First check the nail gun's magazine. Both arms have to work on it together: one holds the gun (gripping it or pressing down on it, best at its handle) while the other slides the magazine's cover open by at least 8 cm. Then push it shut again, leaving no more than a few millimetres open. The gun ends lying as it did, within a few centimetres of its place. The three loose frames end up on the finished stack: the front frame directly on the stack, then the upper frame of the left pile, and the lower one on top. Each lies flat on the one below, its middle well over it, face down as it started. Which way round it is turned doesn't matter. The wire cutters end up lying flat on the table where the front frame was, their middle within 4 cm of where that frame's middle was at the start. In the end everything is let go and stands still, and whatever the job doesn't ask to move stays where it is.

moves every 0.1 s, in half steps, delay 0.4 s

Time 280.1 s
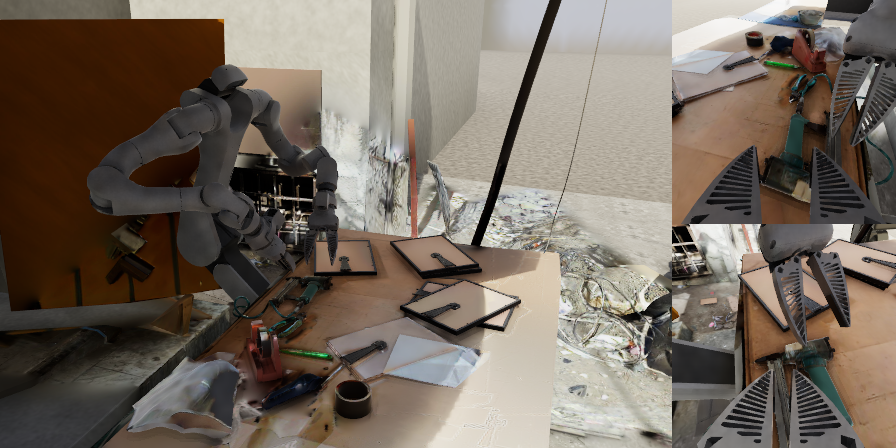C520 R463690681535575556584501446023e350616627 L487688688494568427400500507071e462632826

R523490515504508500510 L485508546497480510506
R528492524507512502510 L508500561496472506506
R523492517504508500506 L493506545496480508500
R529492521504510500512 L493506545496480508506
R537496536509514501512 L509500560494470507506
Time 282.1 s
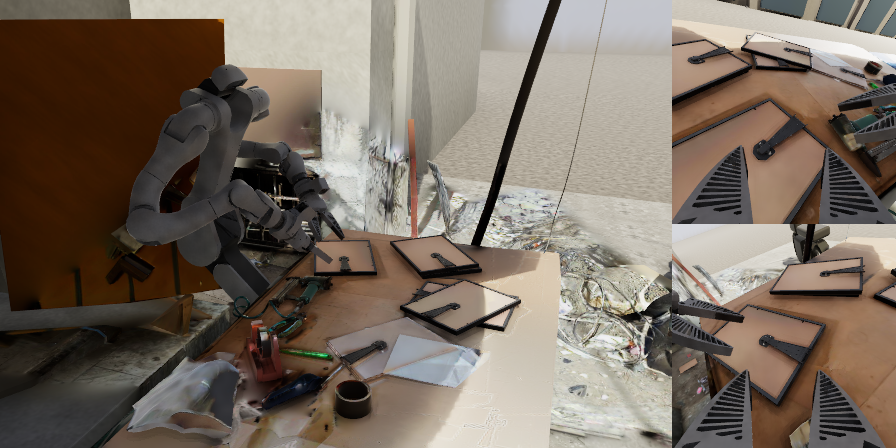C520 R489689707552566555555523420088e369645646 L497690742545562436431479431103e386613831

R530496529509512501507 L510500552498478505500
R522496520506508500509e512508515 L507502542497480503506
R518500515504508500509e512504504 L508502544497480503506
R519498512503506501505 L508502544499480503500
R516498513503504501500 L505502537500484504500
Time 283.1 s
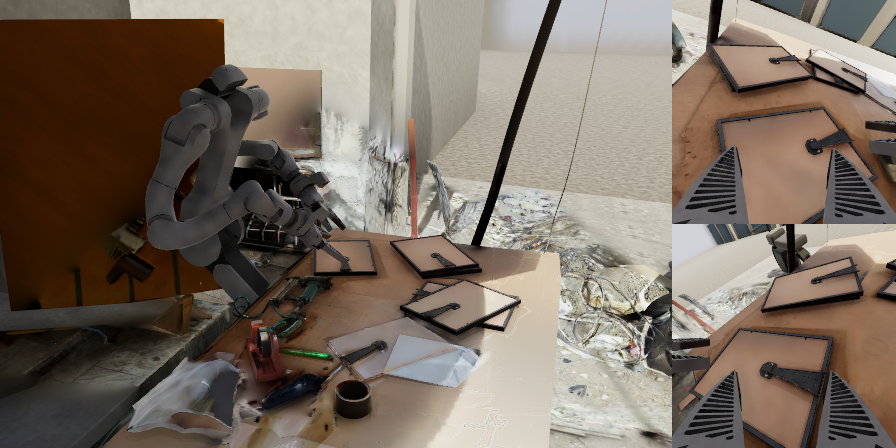C520 R500690719558562553541534415114e377652660 L502690765562563453462472412116e371608818

R508498505 L501502515501494502500
R507496506502504499500 L501500515501494502500
R508496504e500496483 L500500513498494501500
R504498505e501496474 L502500512
R508502493 L501500508e502492510
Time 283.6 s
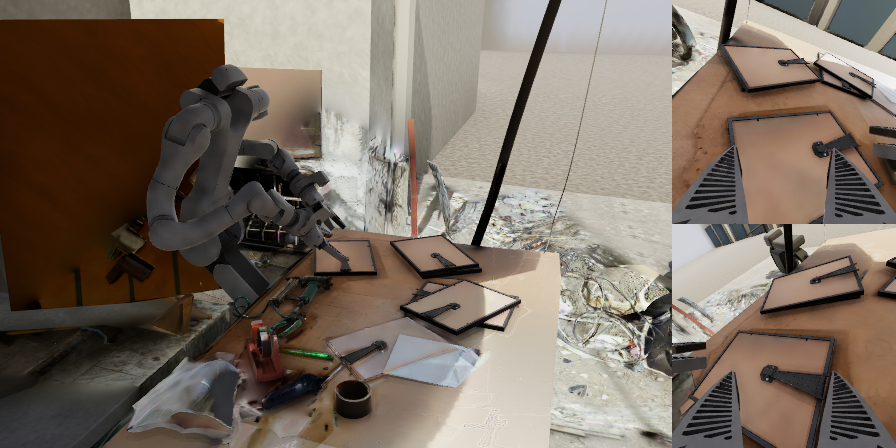C520 R502691720559562552539535415118e378652659 L503690768564563456467470410116e370607817

R504500499 Le502492512
L497502503
hold
R501498497
R501498497
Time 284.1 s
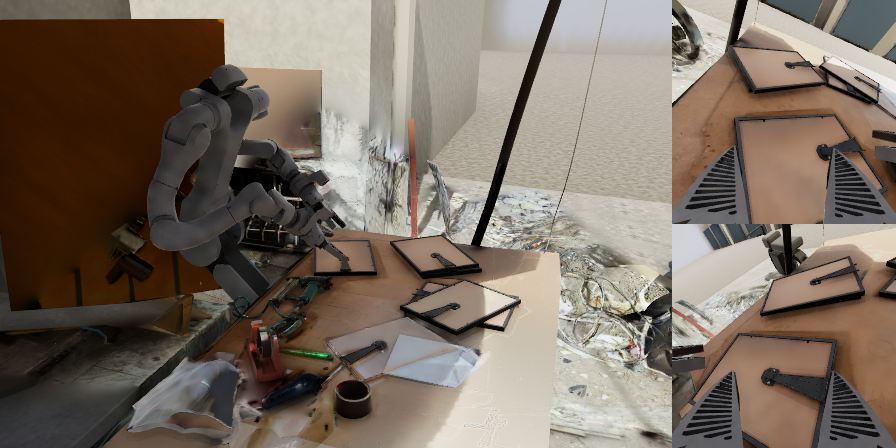C520 R503690722559561552538536415118e379652658 L504690770565563457470469410116e369606816

R502498499
hold
hold
R502518499 L499522498501498502500
R502540499 L497542499
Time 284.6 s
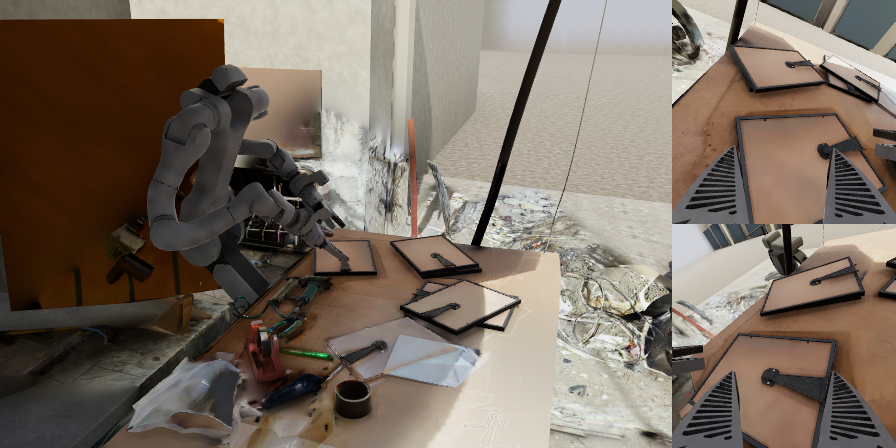C520 R503690722560561552538536414118e378652657 L504690771565563457470469410116e369606817

R497550497 L500546500502496499500
R495546498 L500544500
R496538500 L501534504
R496532500 L503528503
R496522501 L503516497
R495514504 L502508495
R496506512 L502502489e505502509
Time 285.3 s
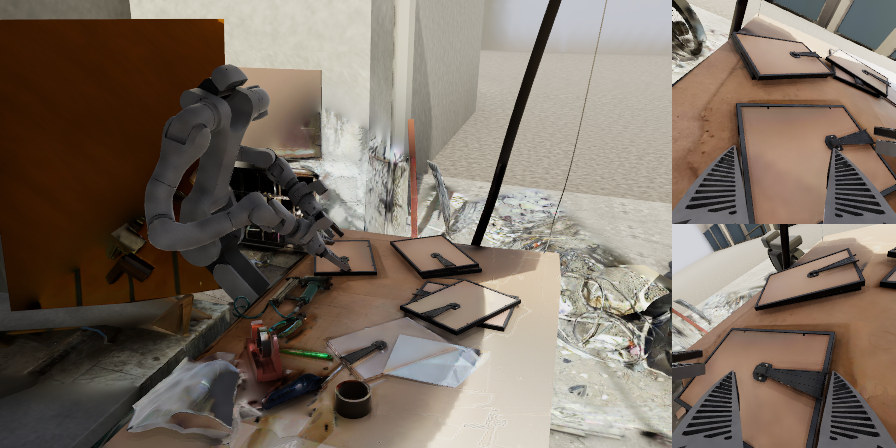C520 R504699721560561552538536414118e376651655 L503700770565563459472469409116e370609816

R497504520 L504500482e507504508
R495498521 L499496479
R494494517 L497492480
R487492524 L494490477
R484490531 L495490474
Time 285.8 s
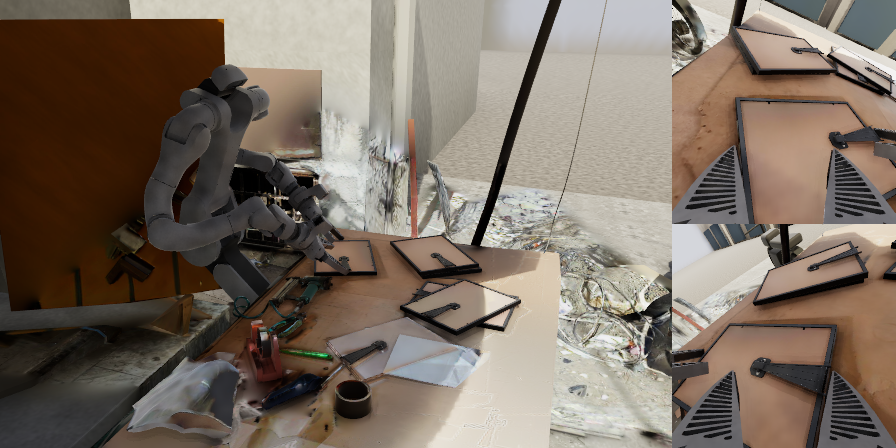C520 R503702723560561552538536415118e375651655 L503703769566563459473469409116e371610816

R484492531505496502500 L495490476
R485492529507496502500 L496490478
R486482526507496502500 L498482477494502502500
R486470526507496502500 L498470477494502500500
R489454528507496502500 L500454477493504498500
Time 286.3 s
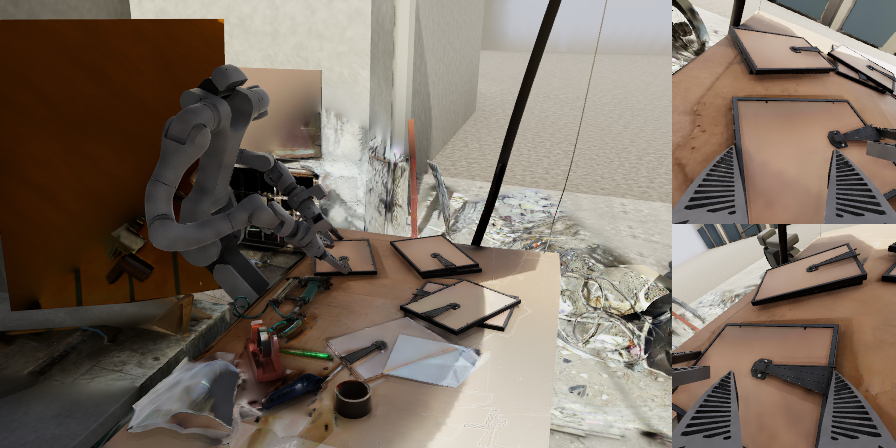C520 R503702724561562549536533413121e375651657 L502703767566564461474472408119e371609816

R487446528507494502500 L498446477494504500500
R488436526506494500500 L499436475494504500500
R491430527506496500500 L499430475
R489452528506496500500 L498454477e497482510
R489476528506494500500e510500492 L498480477e502490512
